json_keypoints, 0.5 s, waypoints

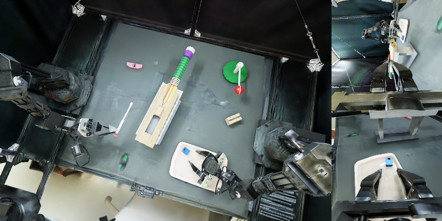R -139 -143 28, 34 79 -51, 93 -37 4, 43. L -127 177 142, 9 -100 -2, 1 2 -100, 4. Camera -204 -40 936, 24 7 -97, 26 -97 0
{"right": {"points": [-179.8, -237.8, 88.9, -167.8, -131.2, 26.5, -109.6, -154.8, 29.1]}, "left": {"points": [-138.1, 296.4, 143.8, -126.6, 177.1, 129.7, -126.9, 176.7, 154.1]}}

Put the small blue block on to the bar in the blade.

{"right": {"points": [-173.5, -227.8, 85.6, -160.4, -121.8, 23.4, -105.7, -144.7, 24.2]}, "left": {"points": [-136.6, 296.9, 142.9, -124.7, 177.5, 131.9, -125.0, 177.3, 151.9]}}
